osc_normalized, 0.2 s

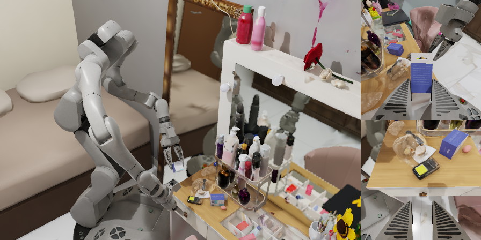R 439 -213 114, 24 43 -87, 87 -49 0, 49. L 358 -21 228, 46 -51 -72, -77 -63 -4, 51. Camera 904 -1463 1579, -28 78 -56, 94 34 0

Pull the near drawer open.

[0.061, 0.055, -0.106, 0.002, -0.003, -0.001, 0.17, 0.000, 0.000, 0.000, 0.000, 0.000, 0.000, 0.18]
